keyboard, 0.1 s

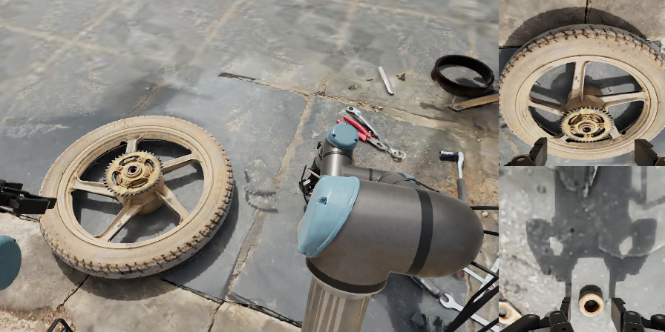R 208 938 664, -10 98 17, -87 0 -49, 46. L -443 614 416, 23 82 52, -92 0 40, 87. Camera 966, 0 78 63, 100 0 0

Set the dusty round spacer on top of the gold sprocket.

R> x1
